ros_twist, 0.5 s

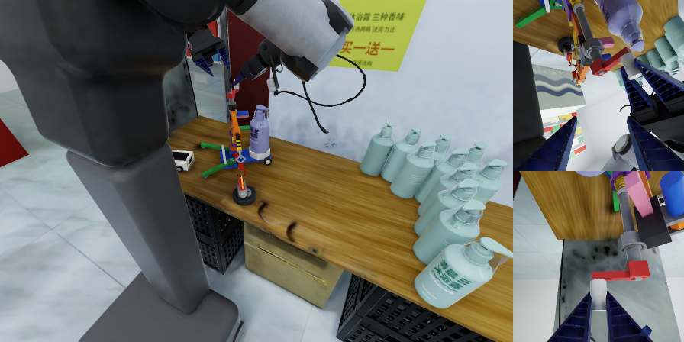R 448 -4 303, 0 70 -71, -100 0 0, 18. L 407 39 354, -31 -71 -63, 73 -60 32, 59. Camera -279 -440 585, 69 33 -64, 44 -90 1

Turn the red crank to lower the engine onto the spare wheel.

right_twist: {linear: {x: -0.069, y: 0.070, z: 0.000}, angular: {x: 0.00, y: 0.00, z: 0.00}}
right_gripper: {position: 0.011}
left_twist: {linear: {x: 0.000, y: 0.000, z: 0.000}, angular: {x: 0.00, y: 0.00, z: 0.00}}
left_gripper: {position: 0.060}
